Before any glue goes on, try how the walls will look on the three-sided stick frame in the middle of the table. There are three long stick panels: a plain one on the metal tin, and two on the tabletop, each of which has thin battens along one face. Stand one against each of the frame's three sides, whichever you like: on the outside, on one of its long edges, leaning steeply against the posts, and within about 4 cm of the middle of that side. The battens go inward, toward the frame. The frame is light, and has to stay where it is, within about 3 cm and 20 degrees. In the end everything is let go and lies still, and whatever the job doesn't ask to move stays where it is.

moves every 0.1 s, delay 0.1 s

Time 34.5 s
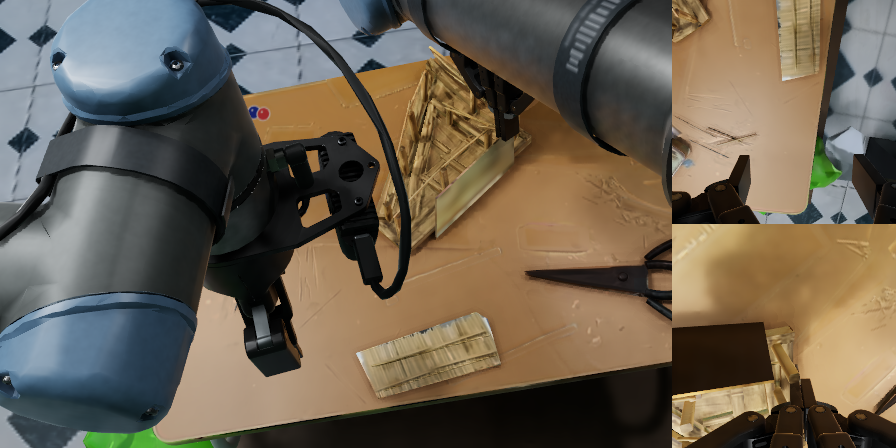C560 R522669365506593464564469430002 L468639304500600499522499403070

hold
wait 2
R499500499500500500514 L505503500
R499500499500500500512 L510506500
R500497500500500500511 L525514501
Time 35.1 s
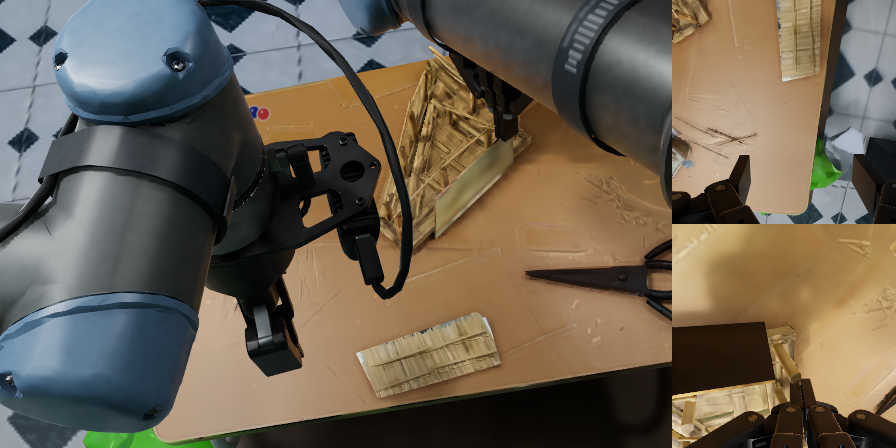C560 R522669365506593464564469430008 L469639304500600499522499403070

R500494502 L535520502
R501486503 L543529502
R502480503 L542534502
R506468500 L534540501
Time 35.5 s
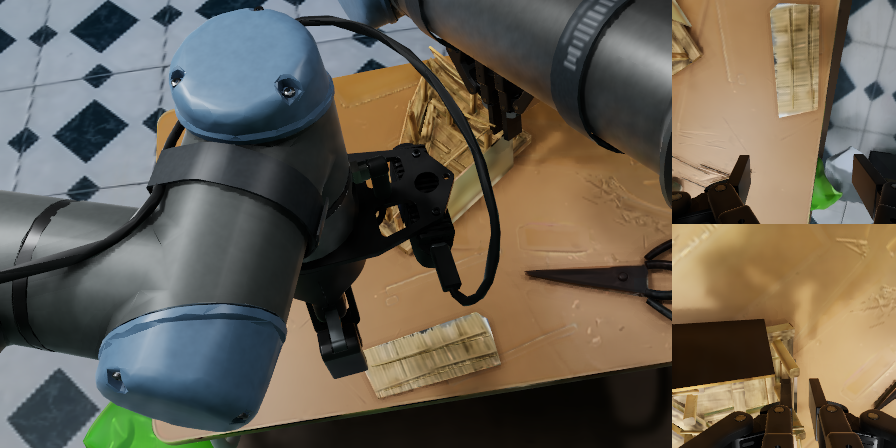C560 R522667365506593464564468430013 L482648305500600499522499403070

R508460496 L526542501
R509452487506499508500 L514541499
R507450479510498515500 L509539498
R504453470518496527505 L503528498
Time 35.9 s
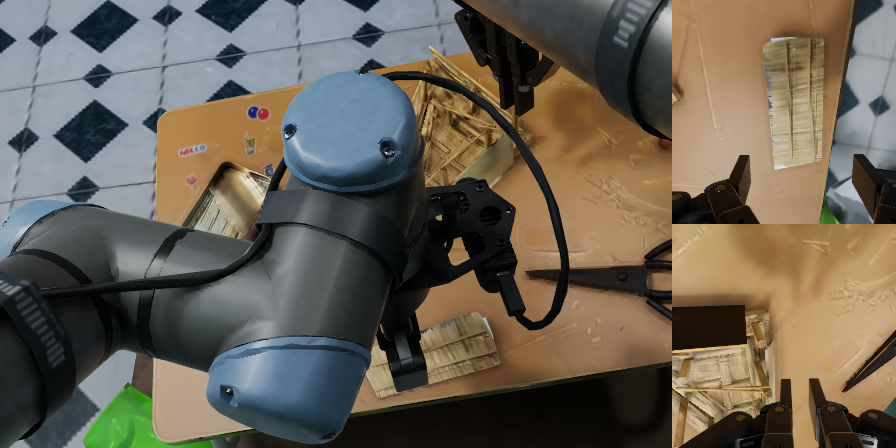C560 R524653362502594467566474430013 L490662307500600500522500403070

R500459467522495533505 L502519498
R499463464525495538508 L501508498
R498462465525495538500 L501504498
R499462465525494538506
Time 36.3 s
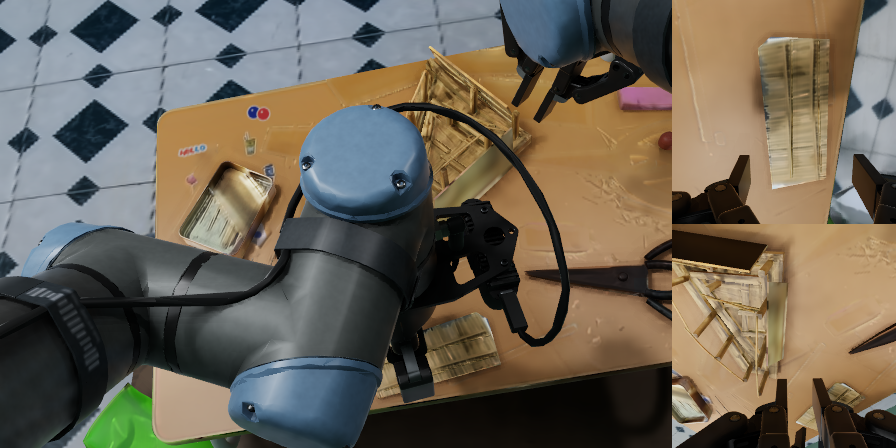C560 R524639350462592490571523433020 L491668307500600500522500403070

R499462465525494538500
R500471473519496529500
R500480481513497520500
R500490492505499508500
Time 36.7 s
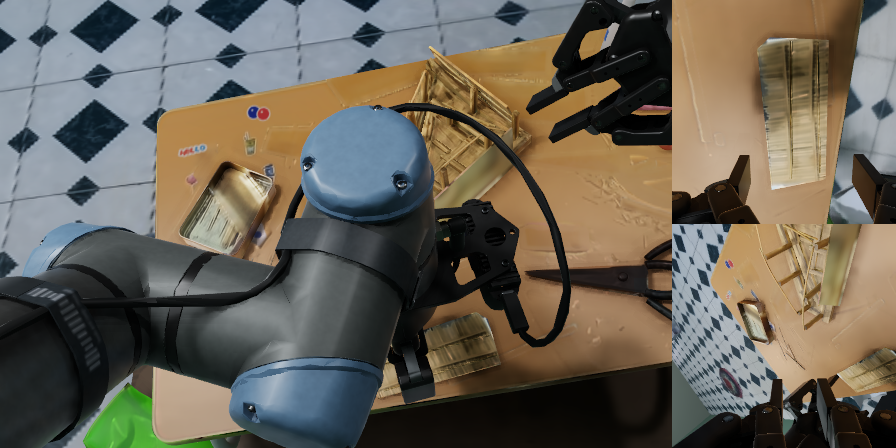C560 R524627338426567508555567449025 L491668306500600500522500403070

R501495497502499503500
hold
hold
hold
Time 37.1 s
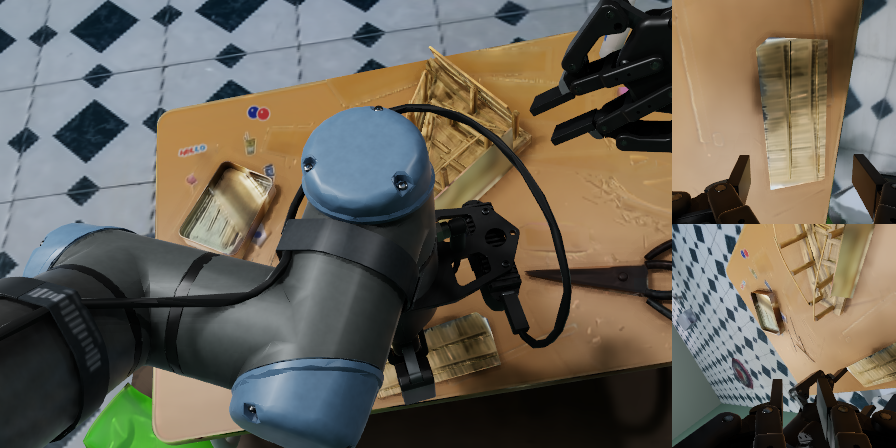C560 R524625337423563509552571452025 L491668306500600499522499403070

hold
L499504500500499500500
L498508500
L498515501501497500491
L497520501501497500491
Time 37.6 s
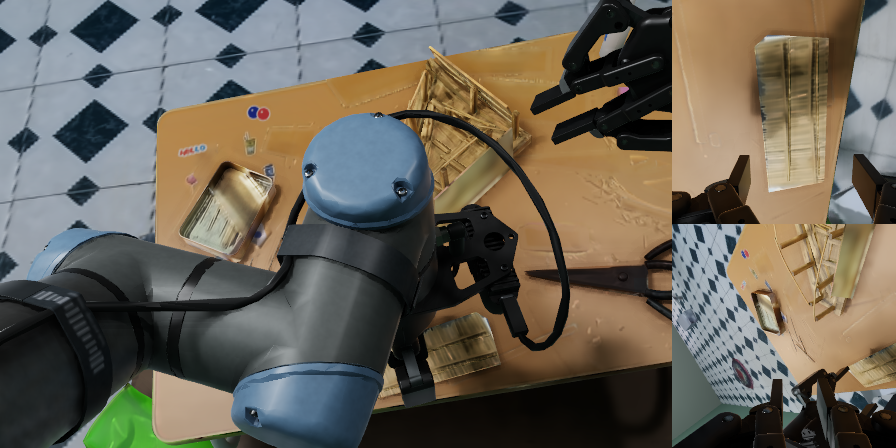C560 R524625337423563509552571452025 L491670306500600499523499403070

L497522501501497500490
L497521501
L499514501
L499509501
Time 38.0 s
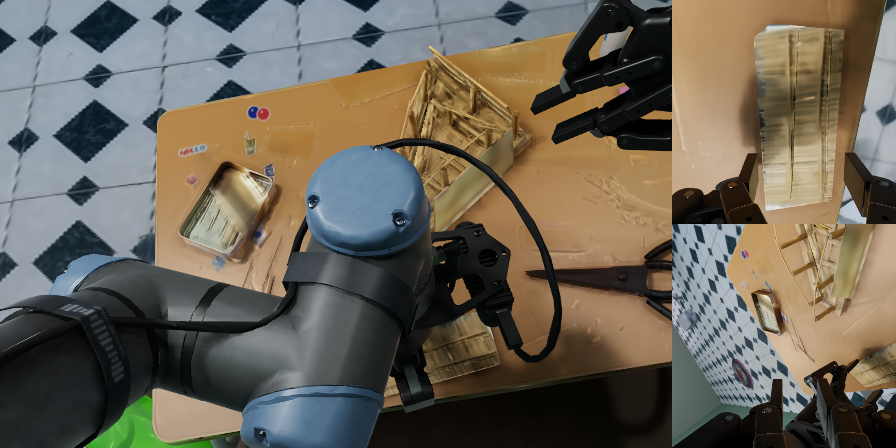C560 R524625337423563509552571452025 L490678306500600500526500403060

L499503501
L499502501
hold
hold
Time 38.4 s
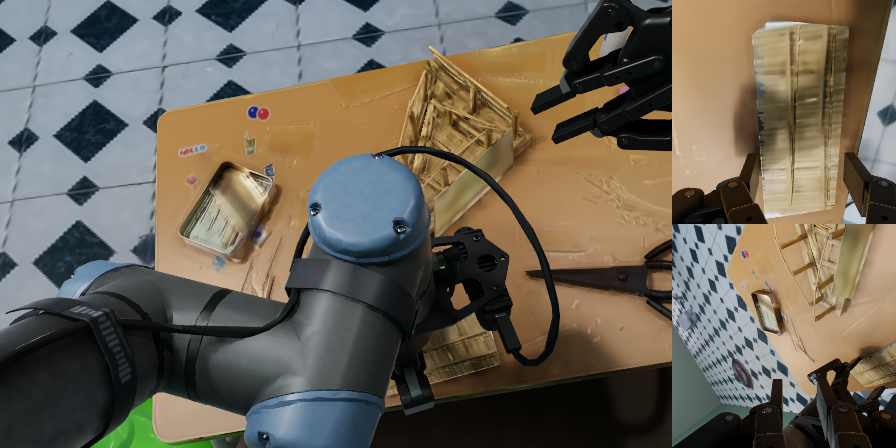C560 R524625337423563509552571452025 L490679306500600500526500403059

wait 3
L500501500
hold
L500502500
hold
hold
L500501500
L500502500
L500502500
L500502500
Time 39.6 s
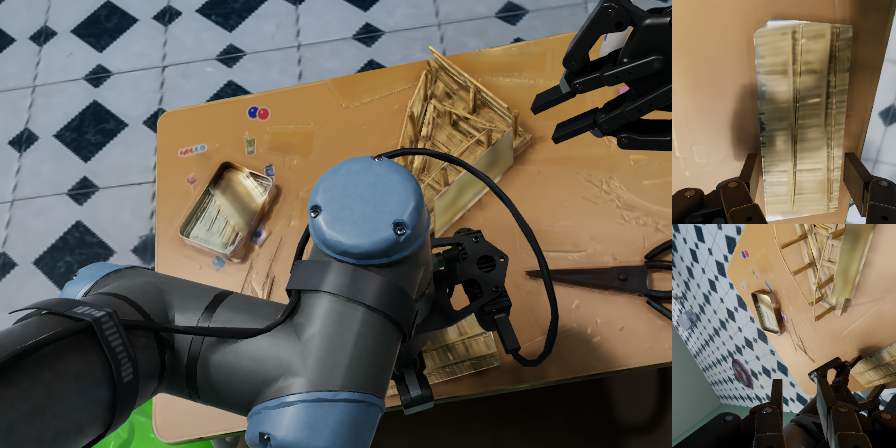C560 R524625337423563509552571452025 L490680306500600500526500403060

L500500500
hold
L500499499
hold
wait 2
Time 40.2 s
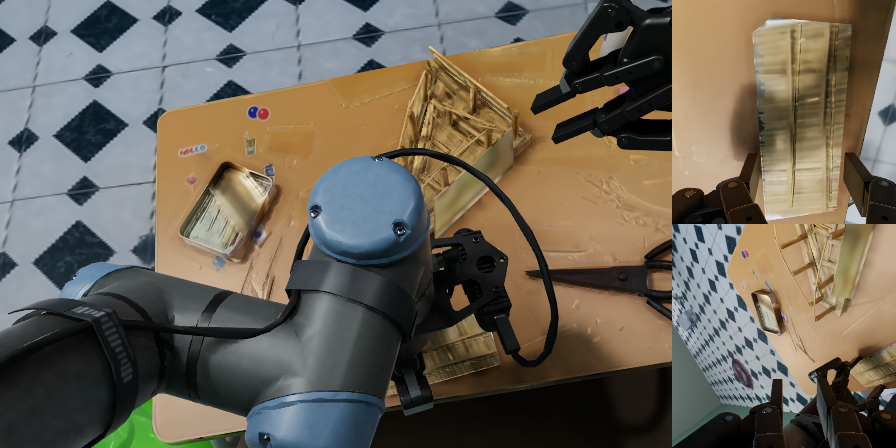C560 R524625337423563509552571452025 L490680306500600500526500403060

L500498501500500500485
L500498501500500500485
L500498501500500500486
L500497500500500500494
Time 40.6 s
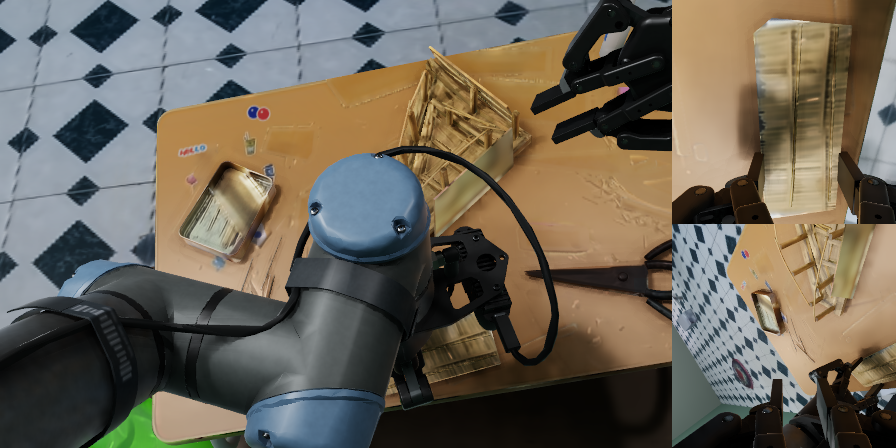C560 R524625337423563509552571452025 L490680306500600500526500403051

L501499500501500500494
L500498500500500500494
hold
hold
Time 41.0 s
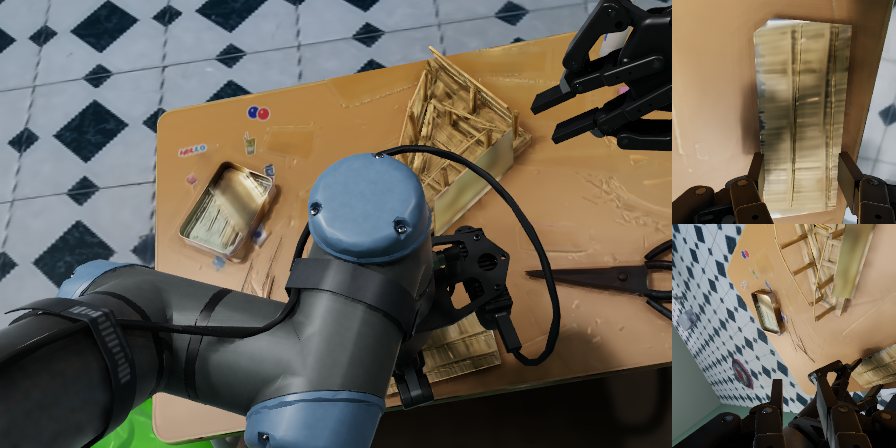C560 R524625337423563509552571452025 L490679306500600500526500403051

hold
hold
R498502500 L500494500
R496503500500501500500 L500488500
R491506501501501499500 L500474505496497497490
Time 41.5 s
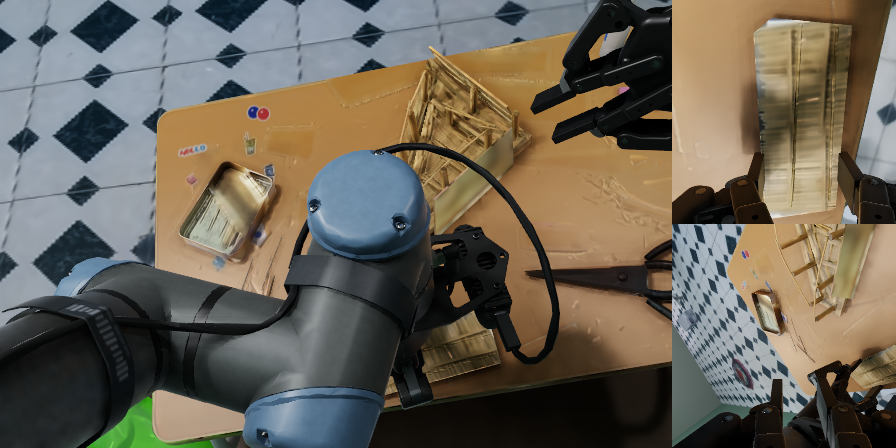C560 R524625337423563509552571452025 L490678306500600500526500403051

R487510501 L500465509492494495490
R482514502501501499500 L499457519483487490490
R479516502 L499457524476482487490
R478517502 L498457532470478483490
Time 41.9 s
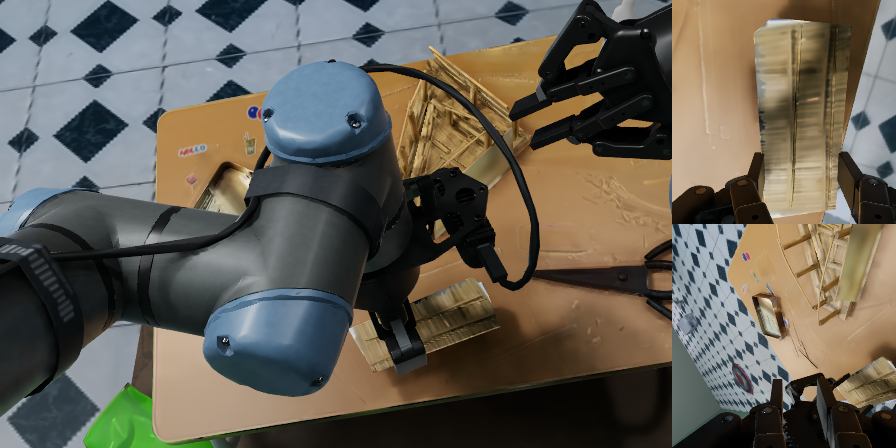C560 R519628338423563511552571452025 L490665310509599487535484408051

R480517502 L498459532467477482490
R484515502 L498463531469478482490
R487513501 L498467529472479484490
R491509501 L499478520481485489490
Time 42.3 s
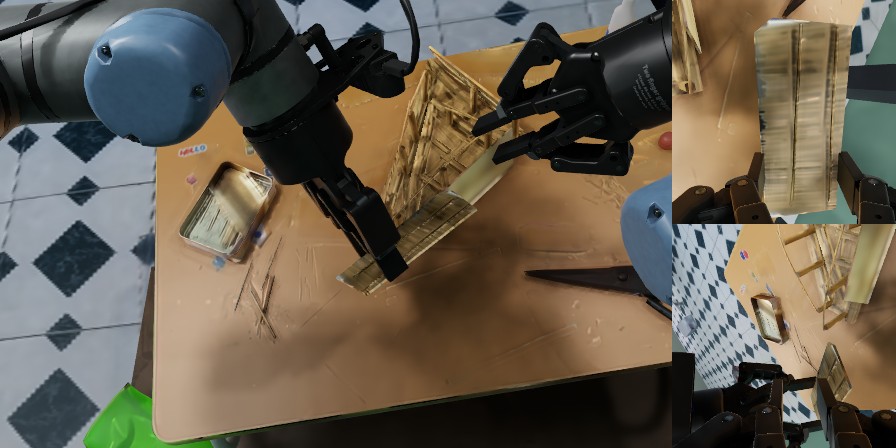C560 R513633339424563512552571452025 L489650322540582458549443434051

R493507500 L499485515486490493490
R496504500 L500495505494496497490
R498502500 L499498503497498499490
hold
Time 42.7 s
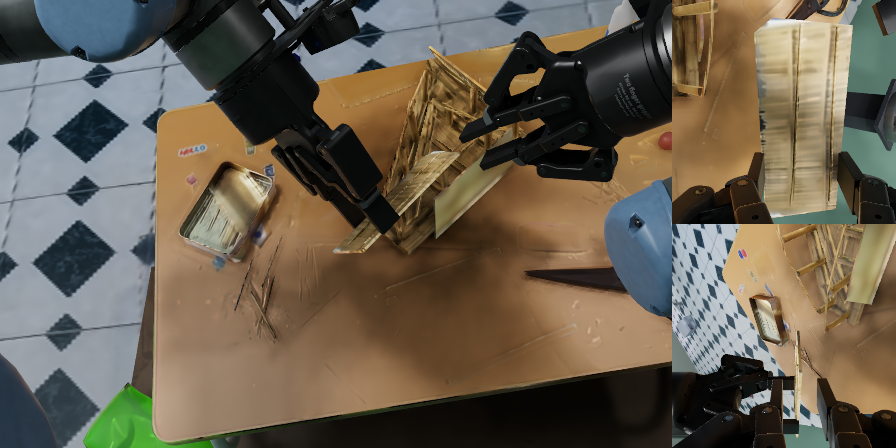C560 R511635339424563512552571452025 L488645327552570452550429450051

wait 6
R497502500
R495504501
R489508503500501499500
R486512504
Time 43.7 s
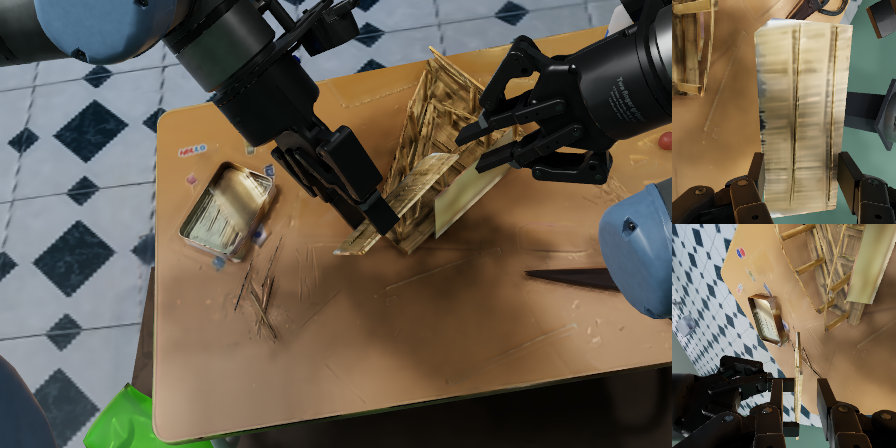C560 R509637339424564511552571452025 L488645327552570452550429450051

R487511504
R492508503
R496503502500500500476
R498501501500500500476
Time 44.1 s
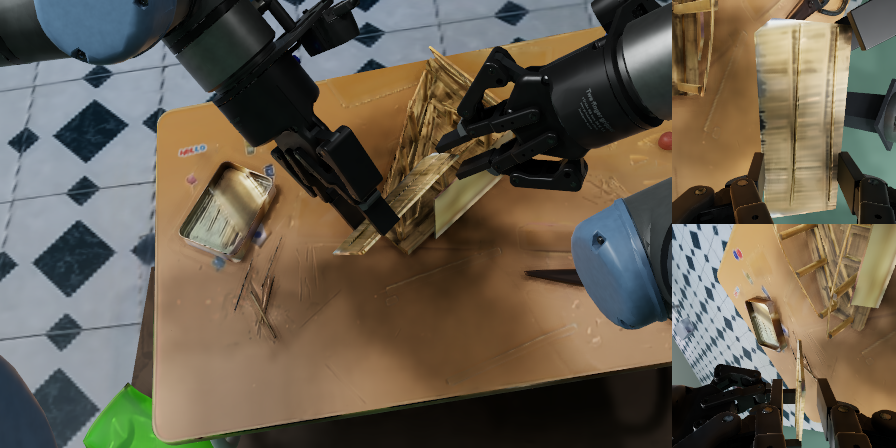C560 R505640340424564512552570452024 L488645327552570452550429450051

R500499501500500500477
R500500500500500500492
hold
hold
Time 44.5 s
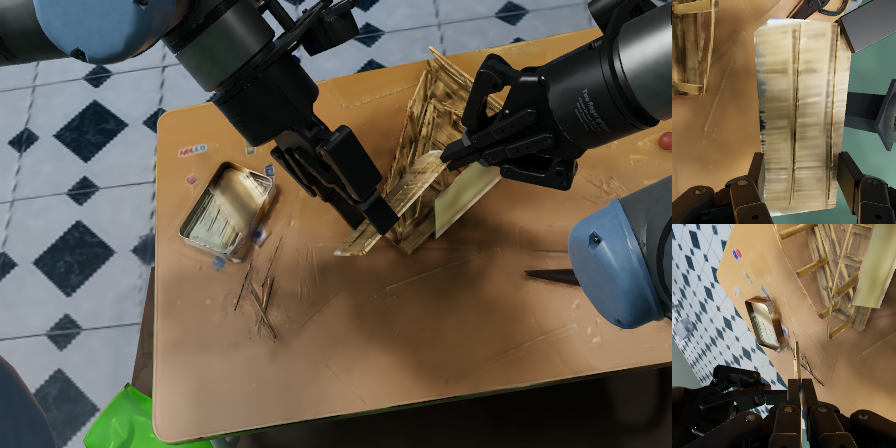C560 R505640340424564512552570452004 L488645327552570452550429450051

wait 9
L500501500500500500514
L500501500500500500514
L500501500500501500514
L500500499500500500505
